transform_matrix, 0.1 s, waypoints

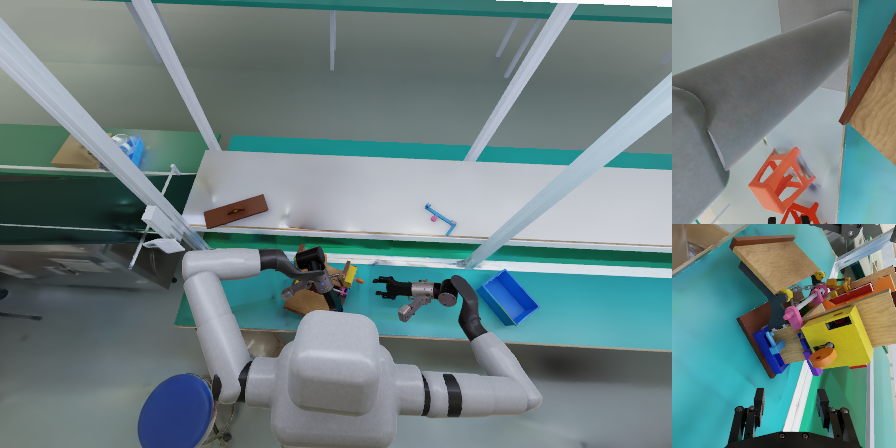R 337 -154 135, 15 87 -48, 58 31 75, 50. L 200 -16 189, -58 -42 -70, 79 -8 -61, 24. Camera 12 8 1196, 49 1 -87, 6 -100 2
right matrix: -0.801 0.580 0.152 0.337 0.391 0.313 0.866 -0.154 0.454 0.752 -0.477 0.135; gripper: 0.050
left matrix: -0.201 0.792 -0.577 0.200 0.905 -0.076 -0.420 -0.016 -0.376 -0.606 -0.701 0.189; gripper: 0.024

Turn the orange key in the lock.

right matrix: -0.807 0.552 0.211 0.350 0.417 0.278 0.866 -0.152 0.419 0.786 -0.454 0.130; gripper: 0.051
left matrix: -0.201 0.793 -0.576 0.200 0.906 -0.073 -0.417 -0.016 -0.373 -0.605 -0.703 0.189; gripper: 0.025
